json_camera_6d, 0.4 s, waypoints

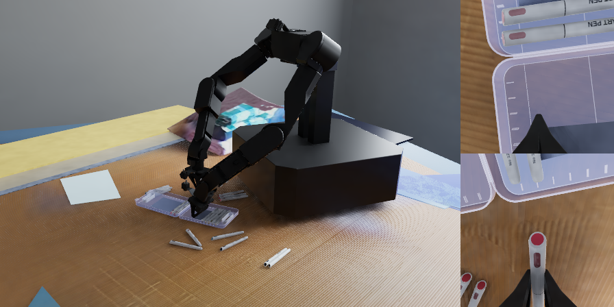R -144 152 2012, 1 94 33, -80 -19 57, 11. L -150 253 1833, -39 78 48, 53 -24 81, 0. Camera 881, 0 -94 -34
{"right": {"position": [-0.144, 0.152, 2.012], "rotation": [-0.598, 0.269, -0.755, -0.801, -0.190, 0.568], "gripper": 0.011}, "left": {"position": [-0.150, 0.253, 1.833], "rotation": [-0.752, -0.574, 0.323, 0.530, -0.235, 0.815], "gripper": 0.000}}

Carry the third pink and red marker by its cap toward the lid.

{"right": {"position": [-0.160, 0.175, 2.035], "rotation": [-0.564, 0.292, -0.773, -0.826, -0.189, 0.531], "gripper": 0.000}, "left": {"position": [-0.143, 0.258, 1.835], "rotation": [-0.767, -0.549, 0.330, 0.526, -0.246, 0.814], "gripper": 0.000}}
